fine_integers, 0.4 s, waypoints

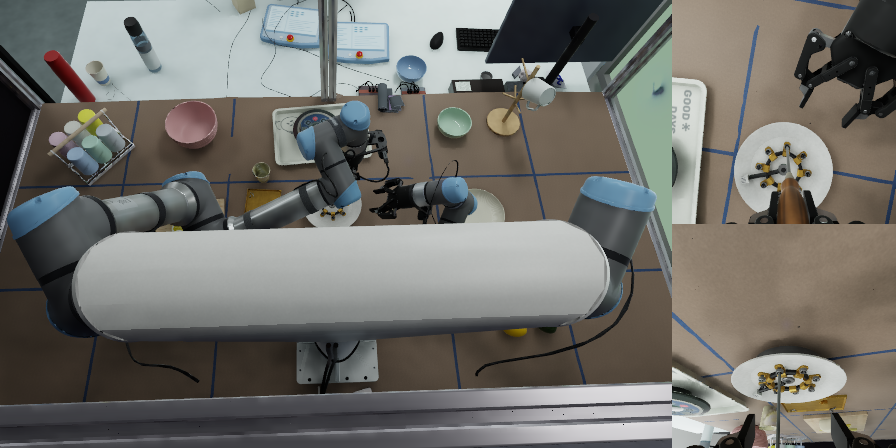R 436 -145 142, 21 73 -65, -96 27 0, 69. L 479 -60 263, 0 0 -100, -99 -17 0, 25. Camera -165 23 1438, 37 -2 -93, -4 -100 1
43604,-14493,14176,-14292,18866,6589,6944,47859,-5956,26256,-24048,20214,-33,2489

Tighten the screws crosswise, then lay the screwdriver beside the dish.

43609,-14478,14197,-14305,18867,6584,6975,47825,-5816,26024,-12704,28698,-18,40
